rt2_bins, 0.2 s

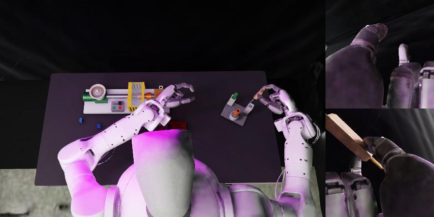R 459 -421 238, 48 78 -41, -85 53 -1, 12, tips -45 -83 197, -44 -102 196, -28 -77 98, -6 -78 91, 12 -85 82. L 456 -124 251, -7 -100 -5, 94 -4 -33, 31, tips -48 76 196, -47 116 196, -26 79 99, -6 81 93, 13 86 83. Camera 22 17 1262, 35 -1 -94, -3 -100 0

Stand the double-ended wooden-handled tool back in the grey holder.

0 127 121 122 119 132 125 255 128 128 128 128 128 128 128 128 128 128 128 128 128 128 128 128 128 128 128 128 128 166 128 128 128 128 128 128 128 128 128 128 128 128 128 128 128
